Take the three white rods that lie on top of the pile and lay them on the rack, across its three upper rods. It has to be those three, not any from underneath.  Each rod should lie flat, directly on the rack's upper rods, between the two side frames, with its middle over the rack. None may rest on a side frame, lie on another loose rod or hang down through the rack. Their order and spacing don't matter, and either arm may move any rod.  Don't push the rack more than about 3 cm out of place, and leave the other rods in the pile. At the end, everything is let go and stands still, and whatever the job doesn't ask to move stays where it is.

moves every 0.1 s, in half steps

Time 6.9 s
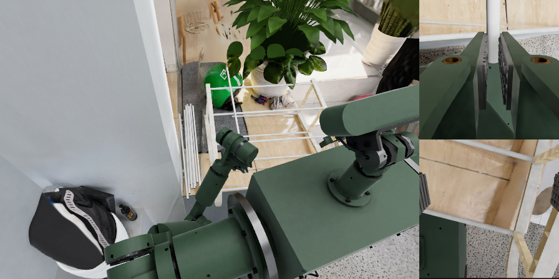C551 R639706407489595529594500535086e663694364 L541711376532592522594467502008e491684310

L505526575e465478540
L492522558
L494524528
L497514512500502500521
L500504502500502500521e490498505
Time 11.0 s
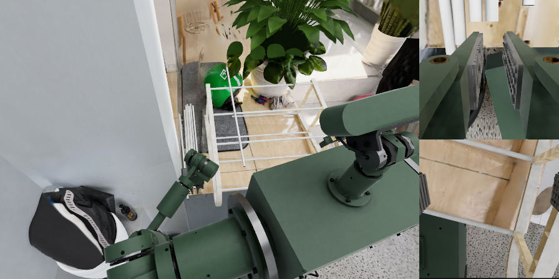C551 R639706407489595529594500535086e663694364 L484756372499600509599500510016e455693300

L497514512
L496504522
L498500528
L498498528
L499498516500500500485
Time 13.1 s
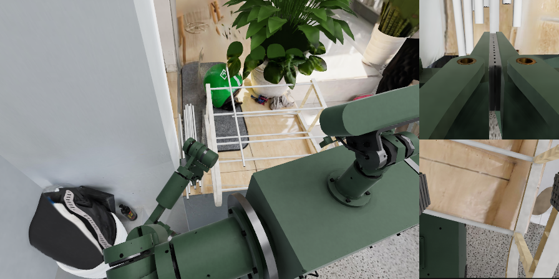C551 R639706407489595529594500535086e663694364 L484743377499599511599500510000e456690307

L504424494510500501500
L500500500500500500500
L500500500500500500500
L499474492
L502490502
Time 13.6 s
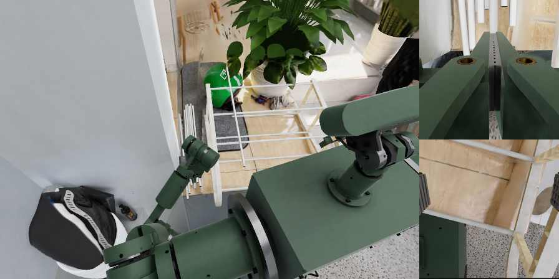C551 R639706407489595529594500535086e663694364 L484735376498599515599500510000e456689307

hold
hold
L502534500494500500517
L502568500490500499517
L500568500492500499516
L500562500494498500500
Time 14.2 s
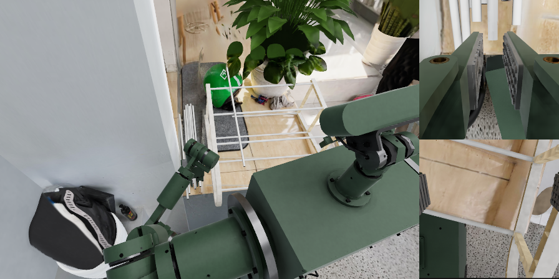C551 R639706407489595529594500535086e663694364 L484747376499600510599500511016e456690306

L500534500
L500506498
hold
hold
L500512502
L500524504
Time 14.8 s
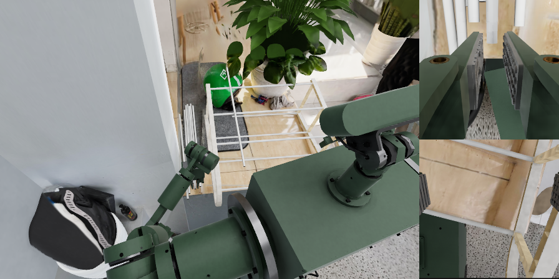C551 R639706407489595529594500535086e663694364 L484751377499600509599500511016e456690305

L498528502
L500528502
L500524502
L498518504
L500512504
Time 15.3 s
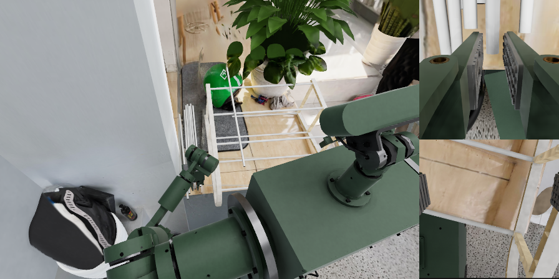C551 R639706407489595529594500535086e663694364 L484758377499600509599500511016e456691304

L500508504
L500504502500502500484
L500502500500502500484
L500500500500500500491
L500500500500500500491
L500500500500500500491
L500486498
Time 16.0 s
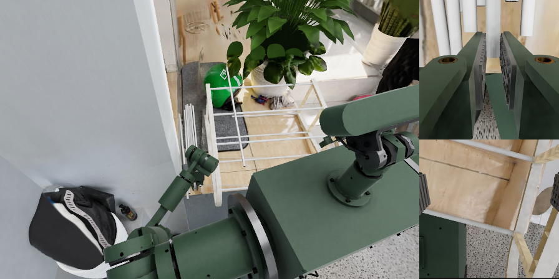C551 R639706407489595529594500535086e663694364 L484758378499600509599500510010e456691305

L500472498
L500460498
L502452498
L502474500
L500496502
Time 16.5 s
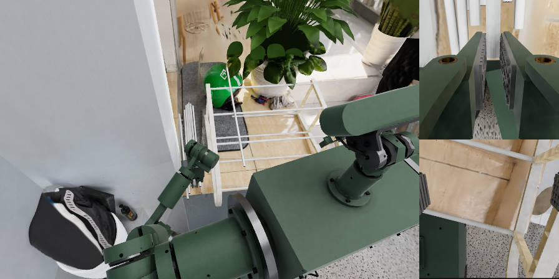C551 R639706407489595529594500535086e663694364 L484750377499600509599500510010e456690306

hold
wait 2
L500484498
L502468498504500500491
L502452498508500501491
L502442494508500501491
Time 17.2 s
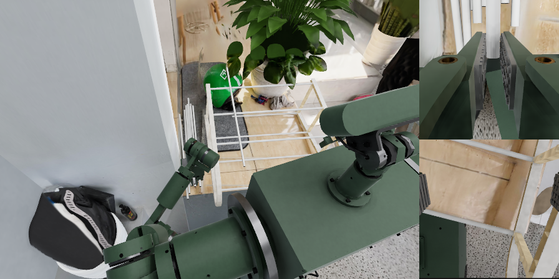C551 R639706407489595529594500535086e663694364 L484743376499599511599500510010e456690307

L502424496510500501491
L502408496512500501491
L504400494514500501491
L506394494514500501491
L529404492514500501491
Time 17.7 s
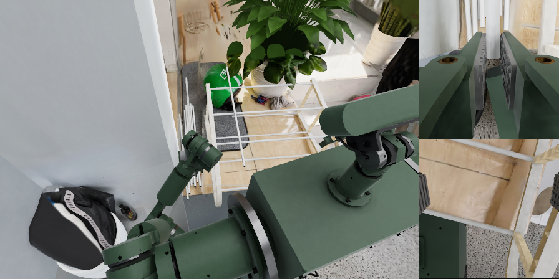C551 R639706407489595529594500535086e663694364 L486716374497597523599501511010e461686312

L549412489514500501491
L577448489508502499491e575488519
L599484487e586496504
L605502484
L605508486
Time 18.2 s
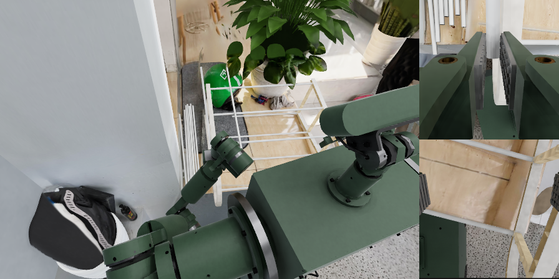C551 R639706407489595529594500535086e663694364 L509707370497596528599500511010e479683316

L607510486
L605512486500502500491
L587516512
L574522537
L532522560
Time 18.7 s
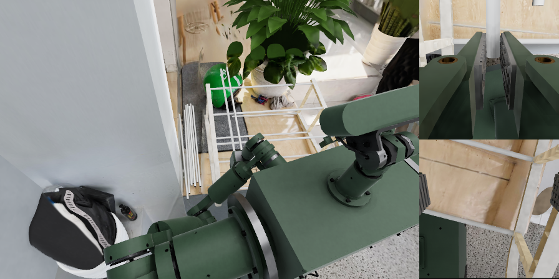C551 R639706407489595529594500535086e663694364 L533712375498596528600500510010e494680315

L501520574
L494522552
L496520524
L497512508500502502518
L498502502500502500518
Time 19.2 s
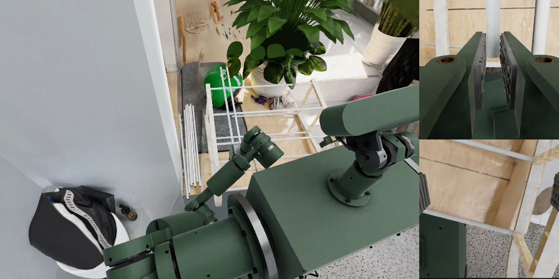C551 R639706407489595529594500535086e663694364 L532716384497596528600500509016e493677318

L500500500500500500516
L500500500500500500506
hold
hold
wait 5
L492464495500500500492
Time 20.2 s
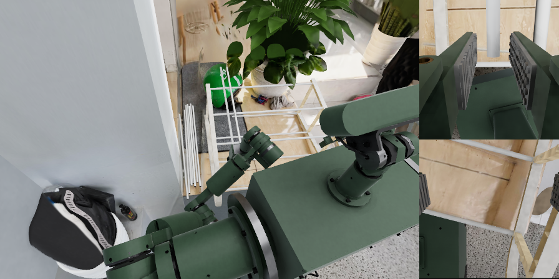C551 R639706407489595529594500535086e663694364 L532715384497596528600500509025e492677318

L485426489498500502492
L448450500492498501494
L411488510484498501500
L395504511482498501500
L395508513484498501500e430488527
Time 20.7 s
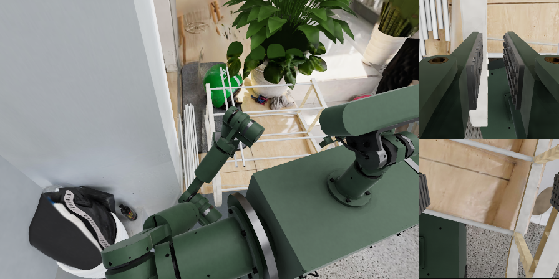C551 R639706407489595529594500535086e663694364 L512708384496599516600502509016e486672324

L395512511482498503500e426484529
L389510512482498503500
L399530511484498501500
L407548509486496501500
L436574503492498501500
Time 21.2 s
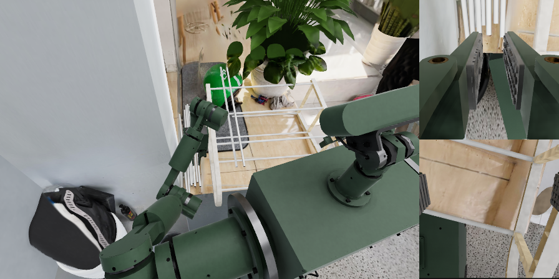C551 R639706407489595529594500535086e663694364 L487715387495600501599505511016e470670328

L462596501496500502500
L476606494
L484606495
L488600495
L490594495
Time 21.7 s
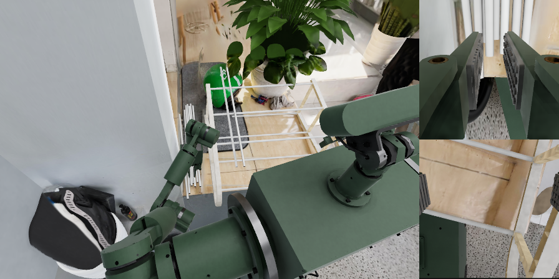C551 R639706407489595529594500535086e663694364 L480745387495600500599505511016e464679320

L494552496
L496512496
hold
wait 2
L500510498
L498522498
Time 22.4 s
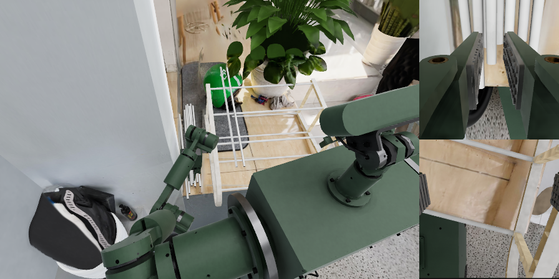C551 R639706407489595529594500535086e663694364 L480751387495600500599505511016e463681318

L496526498
L496526498
L498524498
L498520498
L500514500
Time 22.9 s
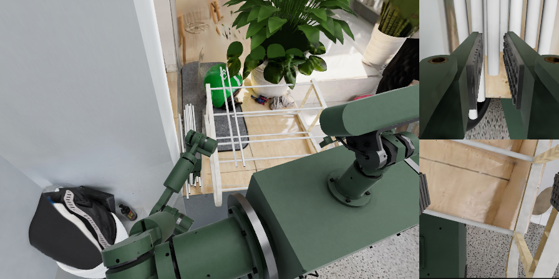C551 R639706407489595529594500535086e663694364 L479756386495600499599505511016e463683317

L500510500
L500504498500500500484
L500500498500500500484
L500500500500500500492
L500500500500500500493
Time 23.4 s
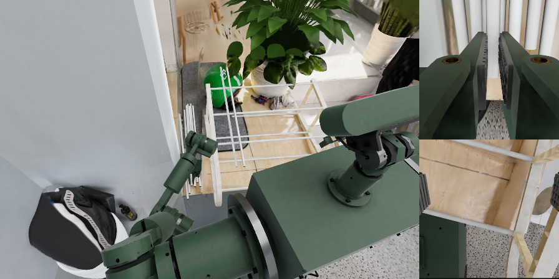C551 R639706407489595529594500535086e663694364 L479758386495600500599505511008e463683316

L500500500500500500493
hold
L500486500
L500472500
L502460502
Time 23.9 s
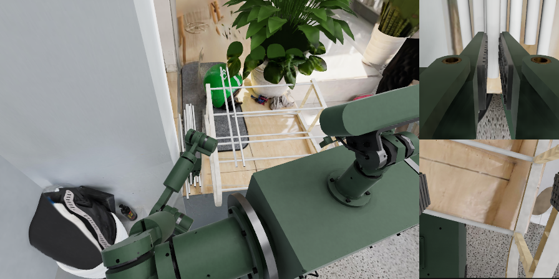C551 R639706407489595529594500535086e663694364 L479754386494600499599506510008e463682317

L504454502
L504474502
L502494502
hold
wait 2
L502482500502500498493
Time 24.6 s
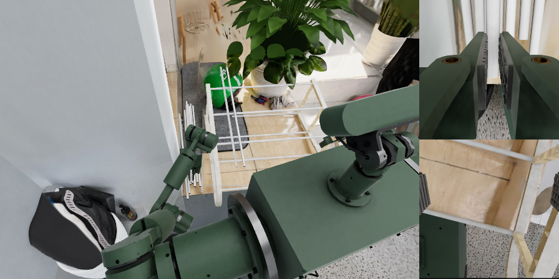C551 R639706407489595529594500535086e663694364 L480748386495600500599505510008e463681318

L504464500504500498493
L506448502506500500493
L506436500508500499493
L508414503512500497493
L510398503514500499493
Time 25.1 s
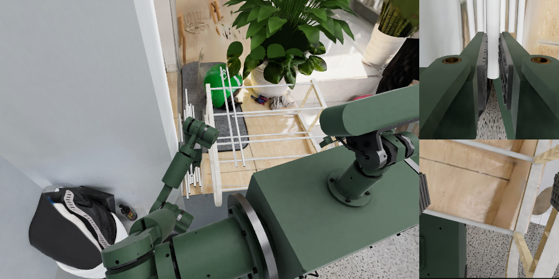C551 R639706407489595529594500535086e663694364 L481729386496600508599503511008e464680319

L512390503514500499493
L514388503514500497493
L538402495514500497493
L563416482512502497493
L586458470508502499493
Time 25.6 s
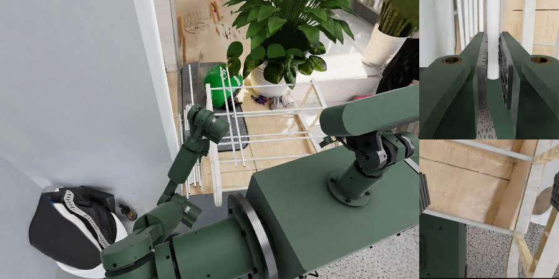C551 R639706407489595529594500535086e663694364 L492704383498598519599500511008e472675324

L601498463
L605514457
L605518455
L600522479500504500493
L594528503
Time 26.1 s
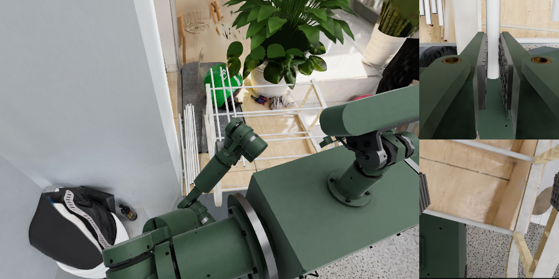C551 R639706407489595529594500535086e663694364 L520708375498598521600500509008e487677321

L547526541
L505524575
L492524556
L494522528
L497514512500500500521e485496507
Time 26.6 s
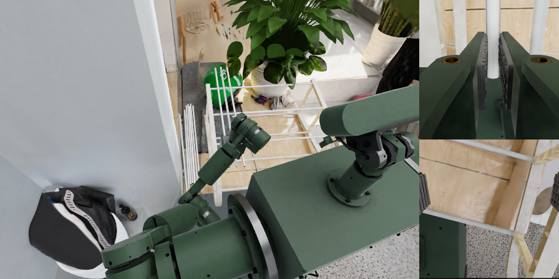C551 R639706407489595529594500535086e663694364 L523715387498598520600500509009e487673323

L500504502500500500521e490496505
L500500500500500500518
L500500500500500500505
hold
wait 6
L500472496
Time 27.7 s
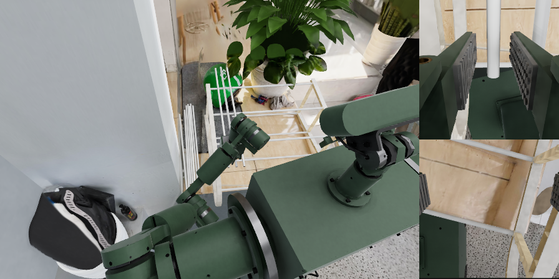C551 R639706407489595529594500535086e663694364 L523714387498598520600500509026e486672324

L500446494
L499438492500500500514
L497434488500500500514
L493428483500500498510
L489424479e494464526
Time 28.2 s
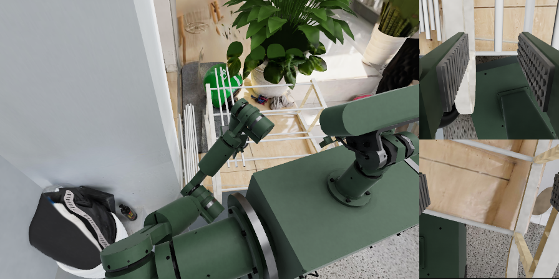C551 R639706407489595529594500535086e663694364 L522696383498598520600500509039e490666328

L495458488e489476519
L498490502
hold
hold
hold
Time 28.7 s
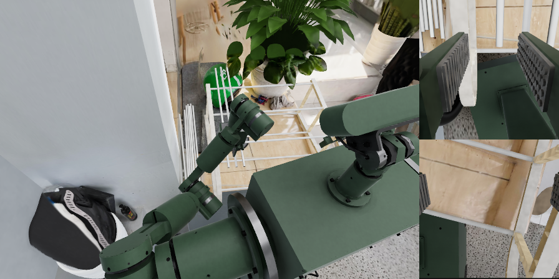C551 R639706407489595529594500535086e663694364 L521692383498598520600500509039e489663330

hold
hold
hold
hold
hold
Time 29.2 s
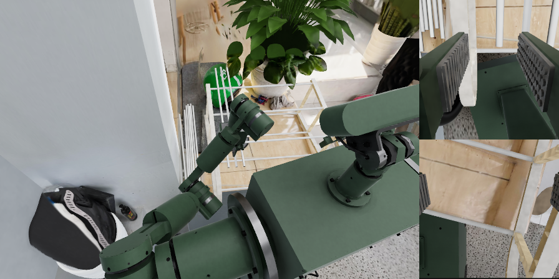C551 R639706407489595529594500535086e663694364 L521692383498598520600500509039e489663330

hold
hold
hold
hold
hold
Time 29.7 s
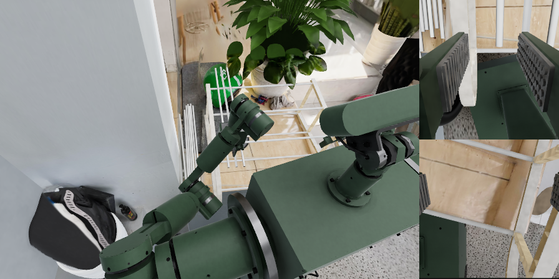C551 R639706407489595529594500535086e663694364 L521692383498598520600500509039e489663330

done
